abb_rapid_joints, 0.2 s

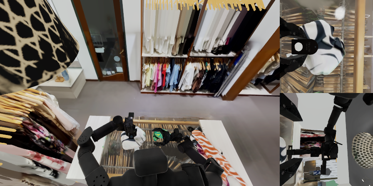R joints -10 -49 36 -96 -56 -25 66, 342 -76 213, 0 98 21, 100 0 0, 101. L joints -77 39 -82 -99 162 37 88, 410 97 110, 0 0 -100, -11 -99 0, 47. Camera -53 44 1190, 68 -4 -73, -7 -100 -1
T_ROB_R: MoveAbsJ [-9.8,-49.4,36.0,-96.2,-55.8,-25.0,66.2], vmax, fine, tool0;
T_ROB_R: g_MoveTo 101.2;
T_ROB_L: MoveAbsJ [-76.5,38.6,-81.6,-98.6,162.4,36.9,88.2], vmax, fine, tool0;
T_ROB_L: g_MoveTo 46.8;

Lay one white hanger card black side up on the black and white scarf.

T_ROB_R: g_MoveTo 101.5;
T_ROB_L: MoveAbsJ [-76.3,38.0,-81.9,-97.0,161.8,37.6,87.5], vmax, fine, tool0;
T_ROB_L: g_MoveTo 32.2;
